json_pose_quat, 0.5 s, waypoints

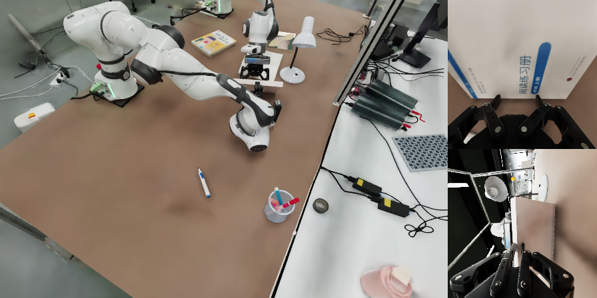R 604 -263 125, -42 91 6, -3 6 -100, 19. L 552 -154 14, 19 -39 -90, -90 -44 0, 88. Camera 861 -1163 862, -24 54 -80, 88 47 6
{"right": {"position": [0.604, -0.263, 0.125], "rotation": [0.712, -0.668, -0.146, 0.156], "gripper": 0.019}, "left": {"position": [0.552, -0.154, 0.014], "rotation": [0.117, 0.828, -0.516, 0.186], "gripper": 0.088}}

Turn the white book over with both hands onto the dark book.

{"right": {"position": [0.602, -0.263, 0.127], "rotation": [0.674, -0.706, -0.157, 0.151], "gripper": 0.040}, "left": {"position": [0.547, -0.146, 0.009], "rotation": [0.113, 0.828, -0.521, 0.173]}}
